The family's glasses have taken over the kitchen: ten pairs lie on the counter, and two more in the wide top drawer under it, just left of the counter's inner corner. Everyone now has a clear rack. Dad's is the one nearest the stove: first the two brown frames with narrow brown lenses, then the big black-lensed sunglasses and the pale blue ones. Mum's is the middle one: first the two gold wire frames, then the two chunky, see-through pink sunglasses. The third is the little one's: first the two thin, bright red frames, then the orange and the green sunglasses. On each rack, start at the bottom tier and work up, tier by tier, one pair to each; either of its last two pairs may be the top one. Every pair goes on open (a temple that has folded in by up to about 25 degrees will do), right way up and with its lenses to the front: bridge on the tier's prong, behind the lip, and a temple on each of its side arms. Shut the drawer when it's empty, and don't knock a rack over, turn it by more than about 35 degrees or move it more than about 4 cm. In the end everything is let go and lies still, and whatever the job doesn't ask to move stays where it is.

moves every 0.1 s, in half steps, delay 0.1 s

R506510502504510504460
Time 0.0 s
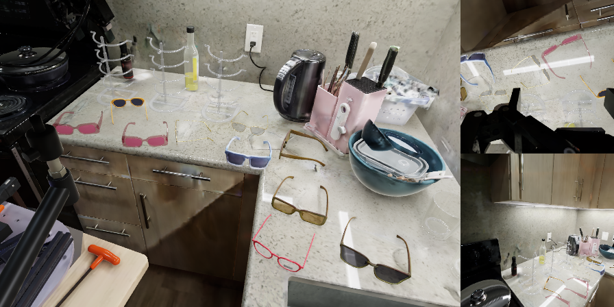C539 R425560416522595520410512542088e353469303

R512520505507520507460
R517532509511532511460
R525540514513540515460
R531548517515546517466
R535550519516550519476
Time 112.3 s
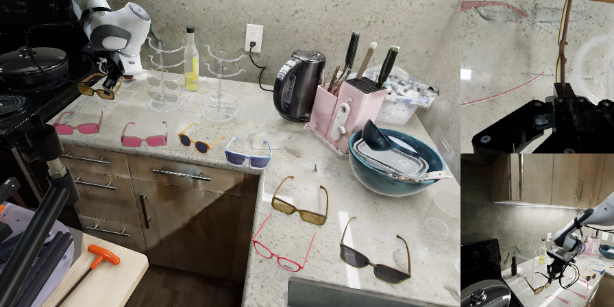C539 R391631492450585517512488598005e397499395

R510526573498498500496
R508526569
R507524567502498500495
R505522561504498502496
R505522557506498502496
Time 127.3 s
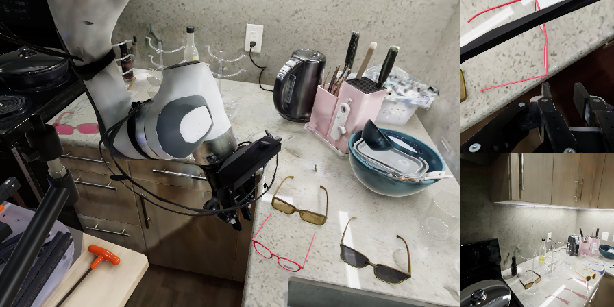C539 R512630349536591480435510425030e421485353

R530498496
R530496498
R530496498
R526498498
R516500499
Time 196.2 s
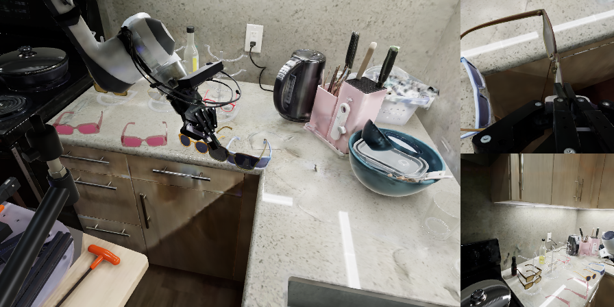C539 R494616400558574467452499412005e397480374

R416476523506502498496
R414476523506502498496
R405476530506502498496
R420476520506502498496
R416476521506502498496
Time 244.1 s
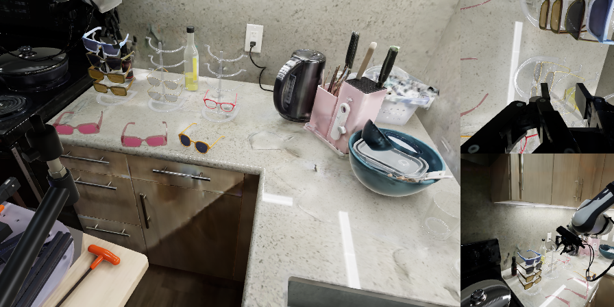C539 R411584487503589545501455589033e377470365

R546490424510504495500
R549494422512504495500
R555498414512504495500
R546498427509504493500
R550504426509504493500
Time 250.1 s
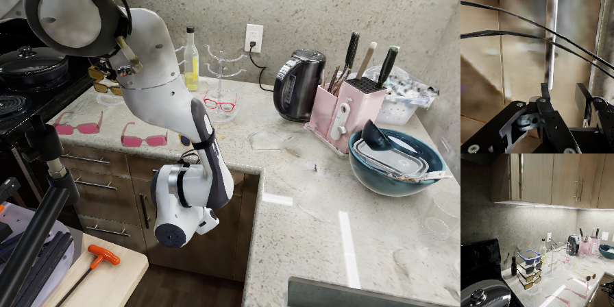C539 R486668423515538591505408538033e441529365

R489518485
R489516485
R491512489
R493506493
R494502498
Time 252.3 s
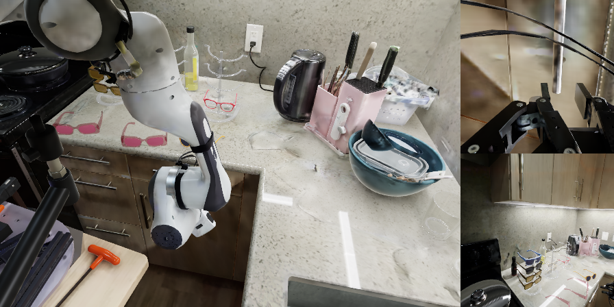C539 R484670423515540590507408539033e441529365

R514522531
R514526525
R514528519
R516528519
R516530521
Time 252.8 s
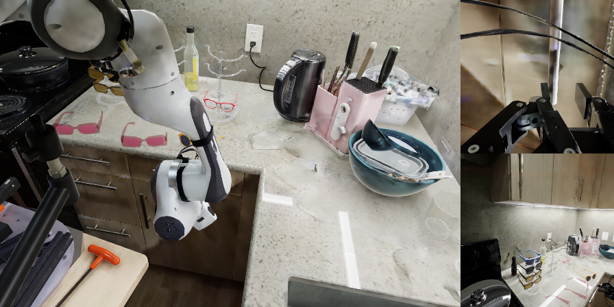C539 R484671428515540590506409540033e440530367

R516530523
R516528523
R514526519
R513524513
R513522507
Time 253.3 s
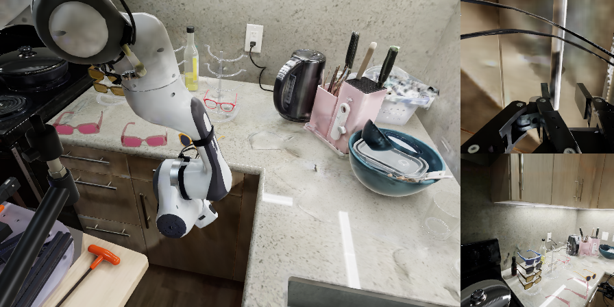C539 R485672431515540590505408540033e440532368

R512520505
R510518505
R508514503
R504506502
hold
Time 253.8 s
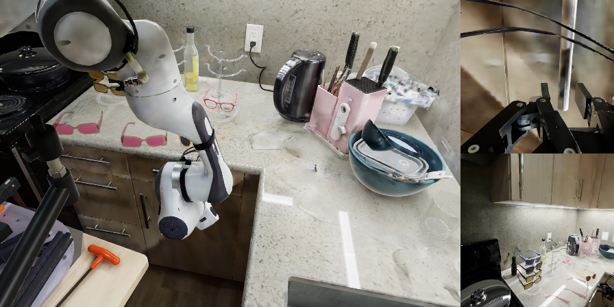C539 R486675431515540590507408539033e440535368

R500496502
R500494500
R500494500
R498496498
R498496498
R498496498
R498496498
R498496498
R498496498
R498496498
R498496498
R498496498
R498496498
R498496498
R500494498
R500494500
R500496500
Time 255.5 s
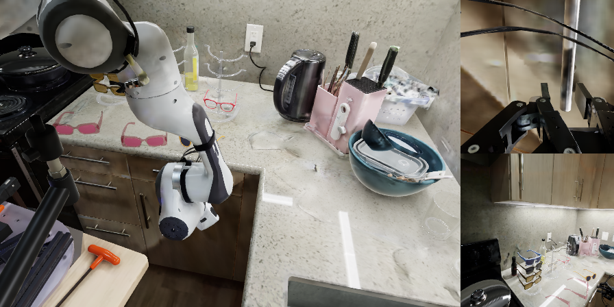C539 R486675432515540590508408539033e441535368

hold
hold
hold
hold
R500500500502498498467
R500500500502498498467
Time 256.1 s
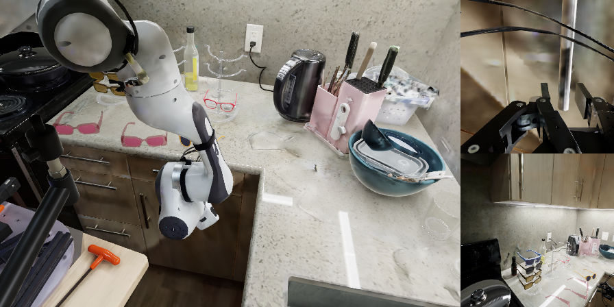C539 R486675432515540590508408539031e440535368

R500500500502498498470
R500500502502498498481
R500502500500498498487
R500502500500498498487
R500502500500498498487
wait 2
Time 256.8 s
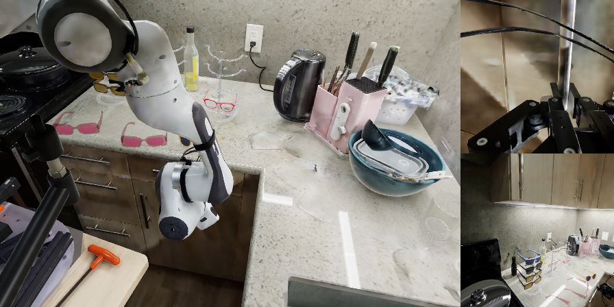C539 R487674432516539591507408539013e441535368

hold
hold
R499502492
R497502484498500502490
R493502465492500503490
R490504449484500505490
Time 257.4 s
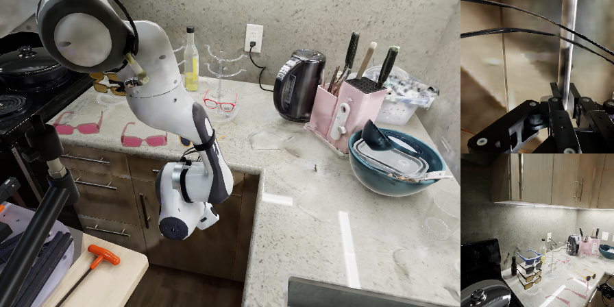C539 R487674431515539591506408539013e441534368

R486504427475500506490
R483504408467500507490
R481506392459496511490
R478506382453494516490
R476506376448488522490
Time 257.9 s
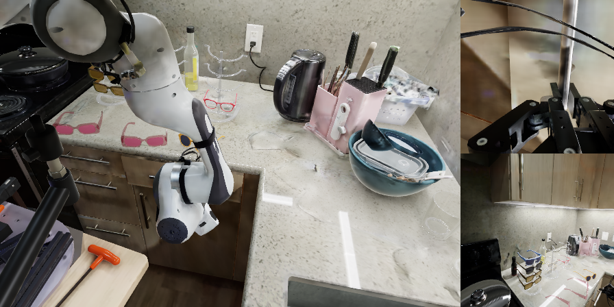C539 R485675422512548587506412547013e440530367

R474506373448484526490
R474506375447482530490
R476506378449482530490
R476504380449484532490
R476504382449486532490
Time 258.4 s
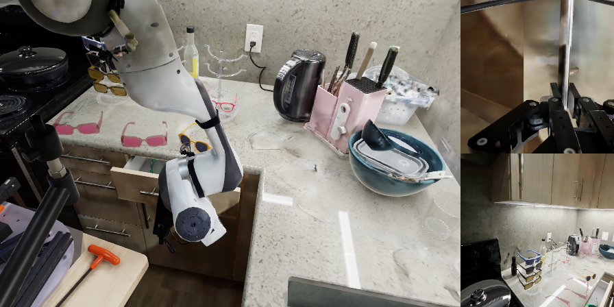C539 R481675403493567574510427568013e438523367

R476504382449486532490
R477504386451488532490
R477504388459488531490
R479502390469488530490
R483502412480492524490
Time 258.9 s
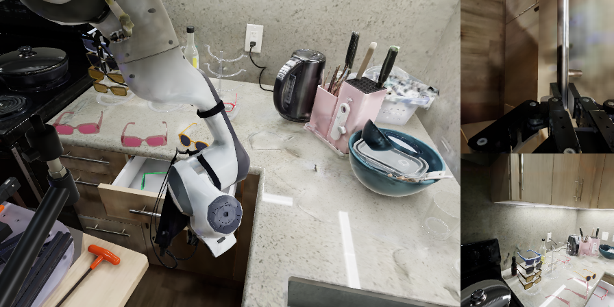C539 R477675383472579554513447584013e437521368

R485504416487496517490
R486504427491500511490
R487504433493502507490
R490504447494502505490
R492504451494502504490
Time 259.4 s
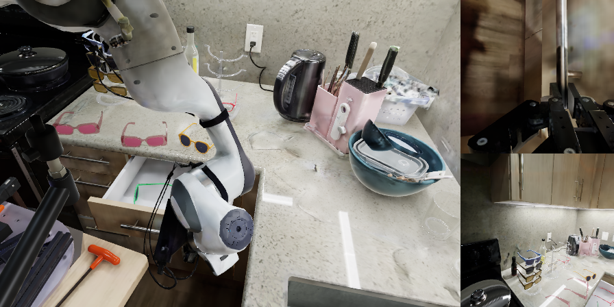C539 R475675370464579550514452587013e439523365

R492504455494502502490
R493504459494502502490
R493504461494500502490
R493504463494500502490
R494504469494500502490
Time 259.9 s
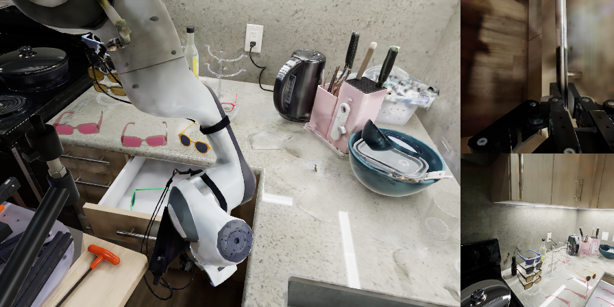C539 R474675365464579550514452587013e440523363

R494504469494500502490
R495504467494500502490
R495504467494500502490
R494504469494500502490
R496504474494500502490
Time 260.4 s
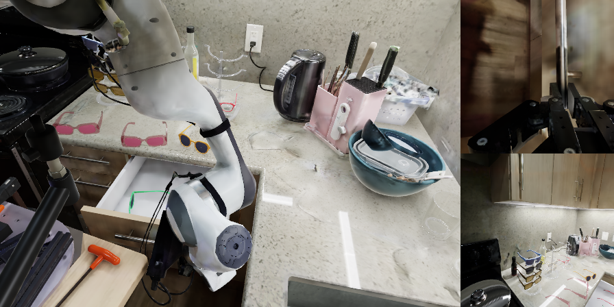C539 R473675362464579550514452587013e441523362

R496504480494500502490
R497504482494500502490
R497504484494500502490
R497504484494500502490
R497504484494500502490
R497504488
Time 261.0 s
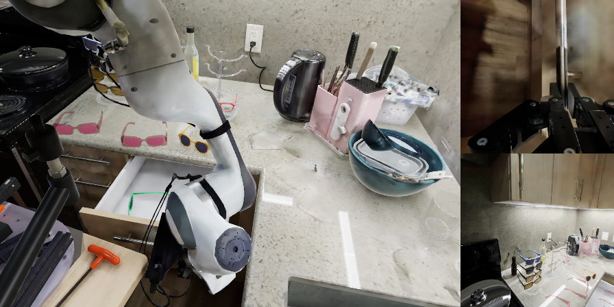C539 R473675361464579549514452587013e441523362

R499504492
R500504496
hold
R500504502
R502504504
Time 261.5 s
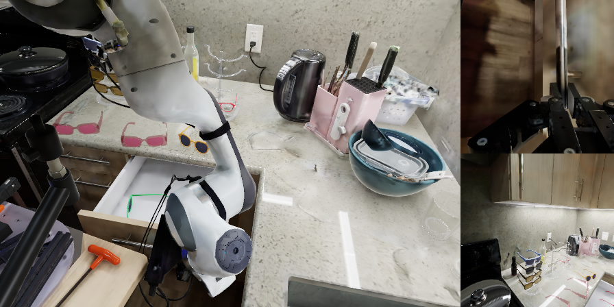C539 R473675359463580548515454588013e441523362

R502504504
R502504504
R502504504
R502504504
R502504504
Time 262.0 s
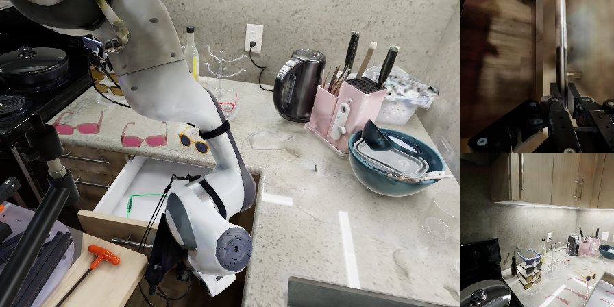C539 R473675359463580548515455588013e441523362

R502504504500500498514
R502504504500500498510
R502504504500500498510
R504500506
R509494509
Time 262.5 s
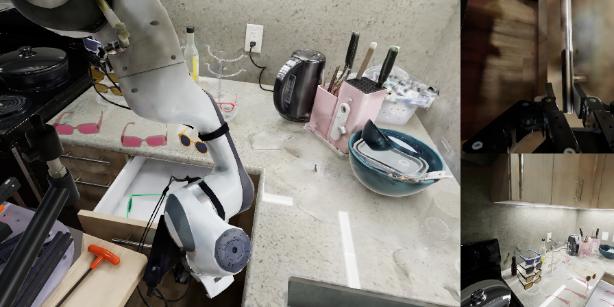C539 R472676358462580546515456588024e441523362

R509492507
R509492507
R509492509
R509492509
R507492507
R505494506
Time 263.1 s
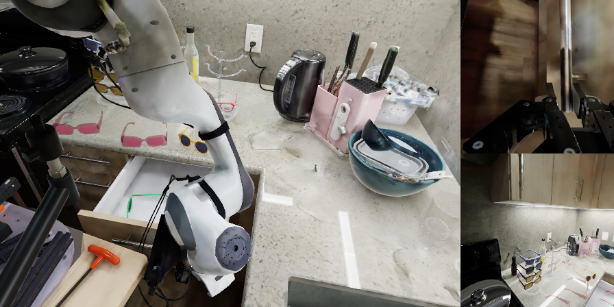C539 R472676359462580546514456589023e441523363

R504494506
R510482499
R515468489
R519446484
R518428477
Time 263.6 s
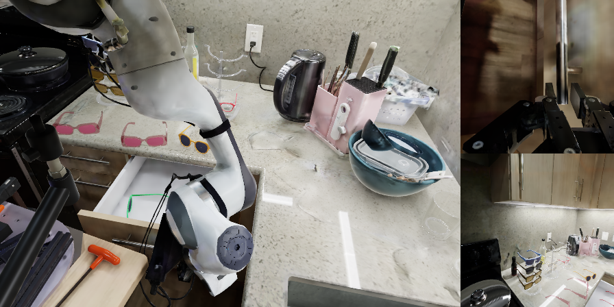C539 R475674359464581547514455588023e440521362

R509406483
R498388494499498508500
R492382521491498513500
R488384543483498517500
R490396569470496522500
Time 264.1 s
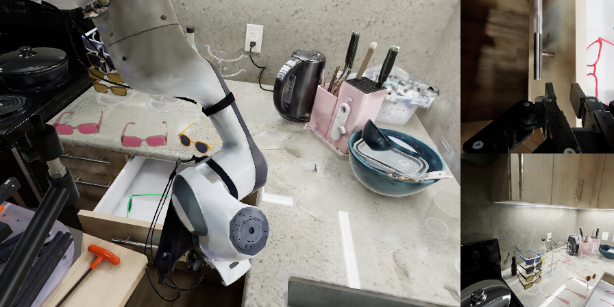C539 R481659358466581547514455588023e437511360

R489408585462494525500
R493420592458494527500
R497428588454494526500
R502442568458496525500
R506452551462498521500
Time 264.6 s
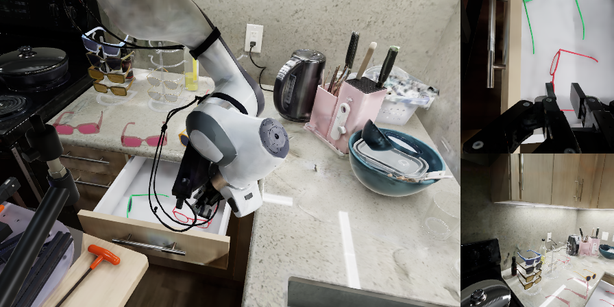C539 R483643377456585530516474595023e427502370

R503470518472498518500
R498486494481500512500
R496498478485500511500
R492504471487498511500
R492504475489498509500
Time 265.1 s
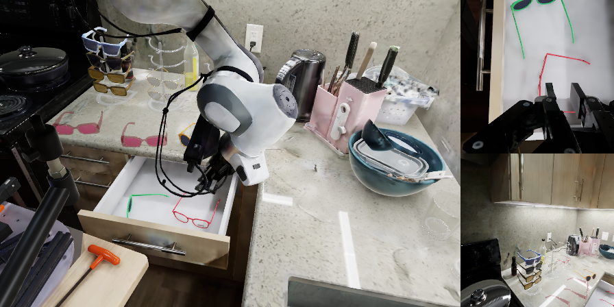C539 R484637384453585522517484597023e424502374

R492506479489498509500
R495506486491498507500
R497506492494498505500
R500504498
hold
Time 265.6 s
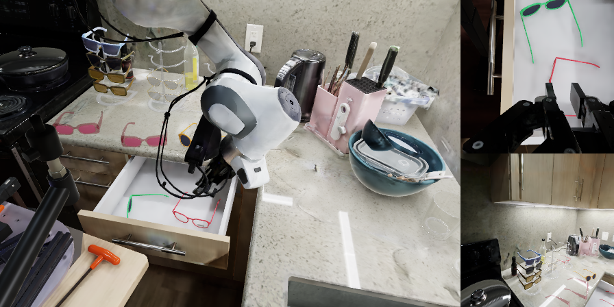C539 R483638381449584519517489598023e425504374

hold
hold
hold
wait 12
R508514503501500490507
R518528505499498482507
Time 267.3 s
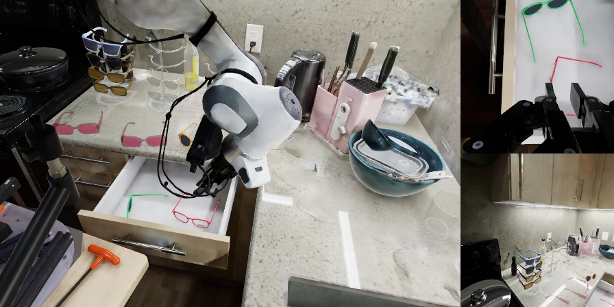C539 R483638381449584517517490598024e425505375

R531550509496498472505
R539566513497498464500
R537576519497498462500
R533578517497498464500
R527568510496498472500
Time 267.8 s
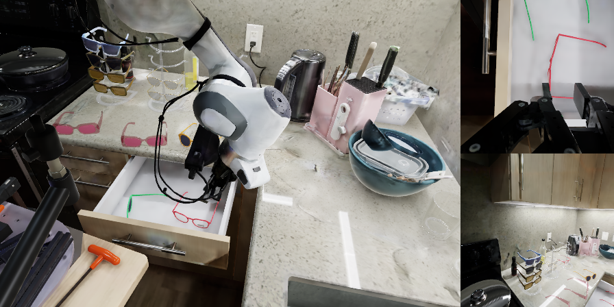C539 R488645383462591515515489598030e424505377

R522564504496498478500
R518558501497498482500
R516554501497500484500
R514550501499500486500
R514542501499500488500
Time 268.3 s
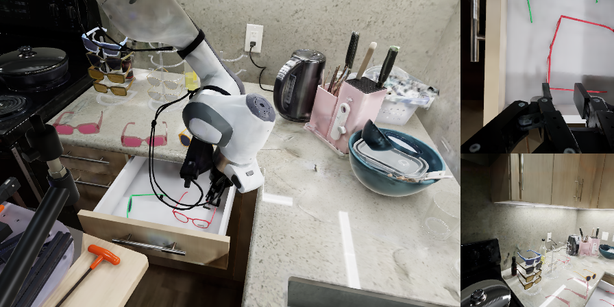C539 R490654384471595514513490599030e424508380

R512538499499498490500
R512538499499498492500
R512538501499498492500
R512540501499500492500
R514538501499500492500
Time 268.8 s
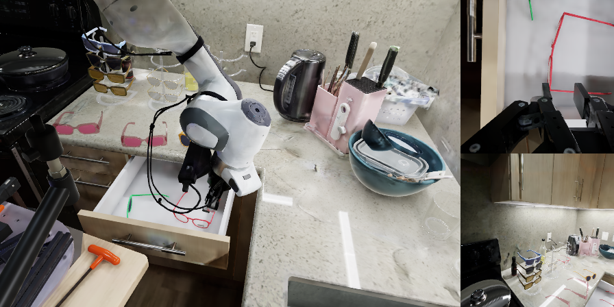C539 R489657384472595513513490599030e424509380

R516532501501500492500
R516528501501500492500
R518524501501498492500
R520522500501498492500
R520522500501498492500
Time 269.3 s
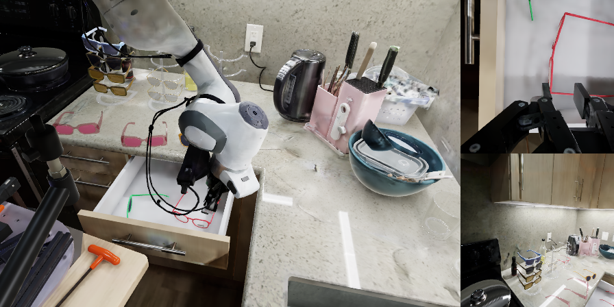C539 R488658385472595513513490599030e424510381

R520522500501500492500
R516520499500500494500
R510516501
R508510501
R504502500
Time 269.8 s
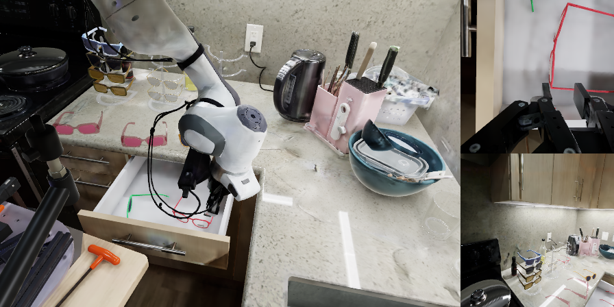C539 R490661384475596513512490599030e425512381

R502498500
R500494500
R500494502
R498496502
R496496502
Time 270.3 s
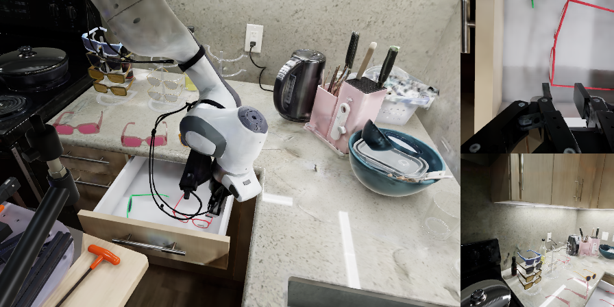C539 R491662385475596513512489599030e425513381

R496496502
R496496502
R496496500
R496496500
R496496500
R496496500
R496496500
R496496500
R496496500
R496496500
R496496500
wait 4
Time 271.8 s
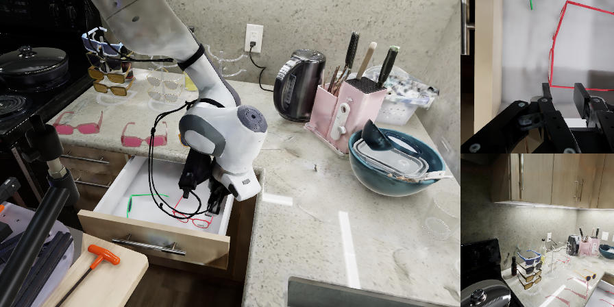C539 R491661385475596514513489599030e425512381

R494528500498502500500
R488548499
R488554499498504500500
R494562498
R498564498
R502560500
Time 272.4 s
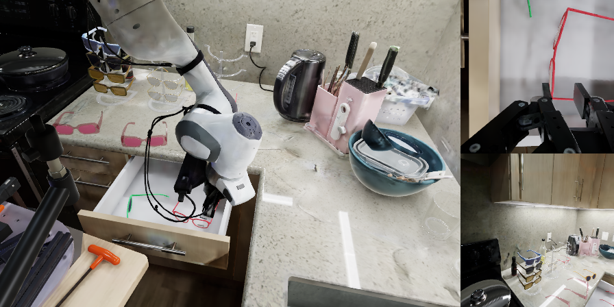C539 R487666385474595515514489598030e426514381

R508556501
R514548501
R516542501
R516540499
R516542499
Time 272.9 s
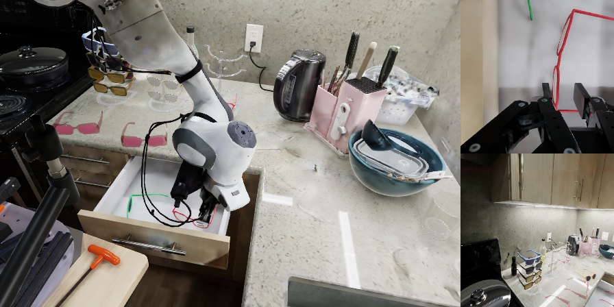C539 R485671386474595514515489598030e427517382

R514542499
R514544501
R514538499
R516534499
R518528497
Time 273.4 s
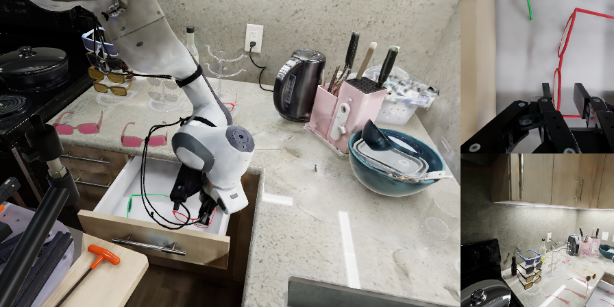C539 R484674386474595514515489598030e428520382

R518526497
R518524497498500494470
R518524497498500496470
R514522497498498496474
R510518499498498498484
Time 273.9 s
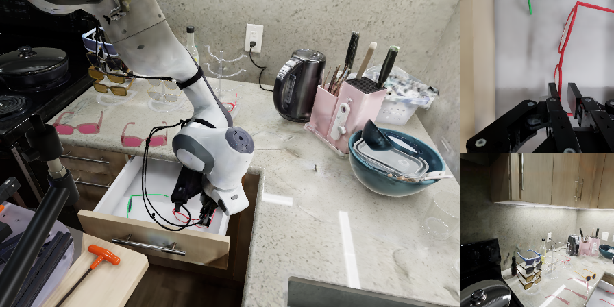C539 R486676386475596514515489598011e428521382

R506510498500500498494
R504508498
R502508498
R502508498
R502508498
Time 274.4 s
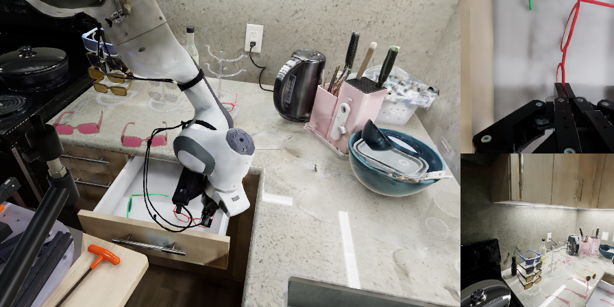C539 R486676386476596514515489598004e428521382

R502508498
R502508498
R502508498
R502508498
R502508498
R502508498
R502508498
R502508498
R502508498
R502508498
R502508498
R502490498
R502470498
R502440498
R500408498
R490374497
R474350498
R441340505500500506497
R435374505499500508497
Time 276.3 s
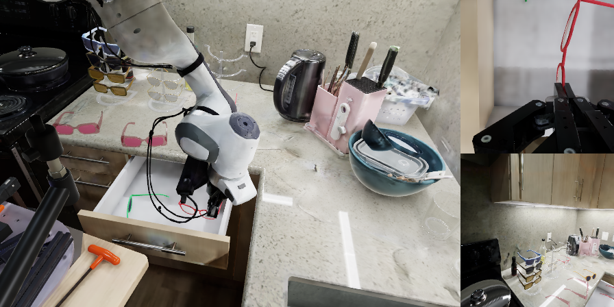C539 R491664387480597515514488598004e425514381

R415378509499500510497
R393382513499502510497
R374374520501502510497
R390396515501502510497
R392392525501502508497
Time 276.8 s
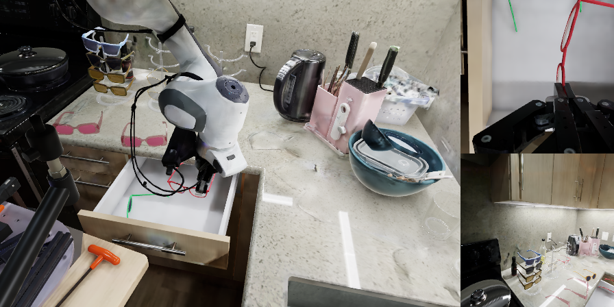C539 R482647392479596516513486598004e415497379

R397390532502502506497
R413386555504502506497
R429384579504502504497
R453398584504502504497
R469416580504502506497
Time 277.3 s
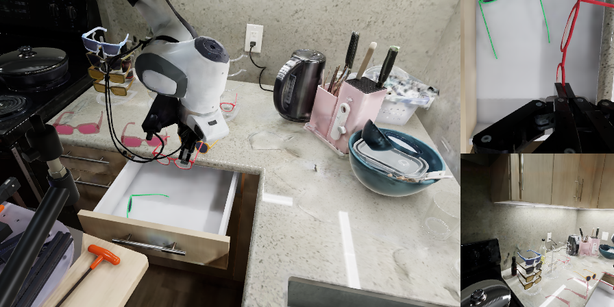C539 R472630404479596520513483598004e404485375

R480432573502502506497
R482454545499500508497
R494466548499500508497
R501472556499500510497
R510474569499500510497
